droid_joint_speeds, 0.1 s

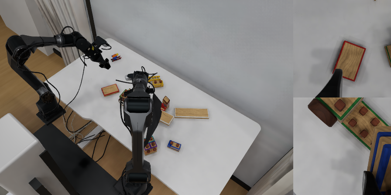R joints 38 109 -77 6 47 -16, 309 -18 177, 13 22 -97, 79 -61 -3, 31. L joints -12 77 -52 0 40 -7, 321 241 250, 44 -11 -89, -9 -99 8, 85. Camera -242 -561 1182, 46 40 -79, 66 -75 0

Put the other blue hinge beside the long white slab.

[-0.49, 0.13, -0.09, 0.11, 0.17, 0.89, 1.00, 0.00, 0.00, 0.00, 0.00, 0.00, 0.00, 0.15]
